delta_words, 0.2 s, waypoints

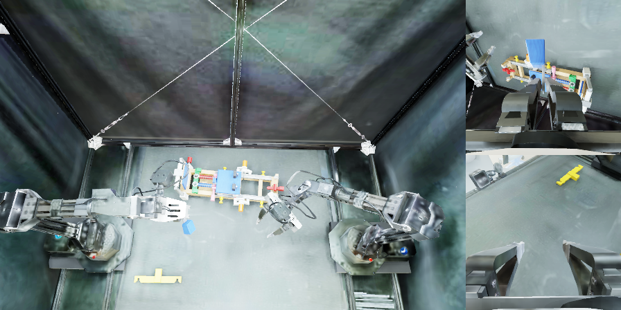R 139 1085 248, -64 59 -49, -64 -6 77, 49. L -125 955 258, 45 88 18, -89 43 14, 3. Camera 1236, 3 90 44, 100 -3 0

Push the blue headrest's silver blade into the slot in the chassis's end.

R left 25 away 5 tipnear 6 cw 8 tipright 6 open 1 L left 20 down 4 near 2 tipnear 5 ccw 10 close 3
